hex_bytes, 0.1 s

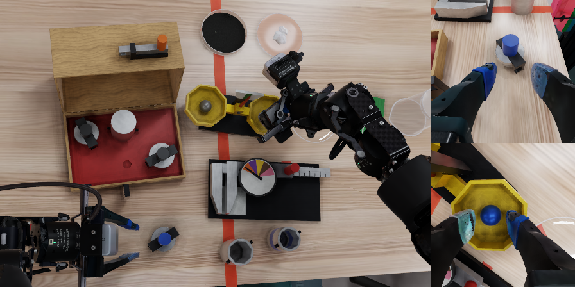R 267 831 237, -28 94 21, 78 10 62, 29. L 40 821 14, 90 43 2, 3 -1 -100, 35. Camera 873, 20 96 21, 98 -20 0

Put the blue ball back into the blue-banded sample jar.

7EB7FD82D800800800ABC8008008008008008009B1
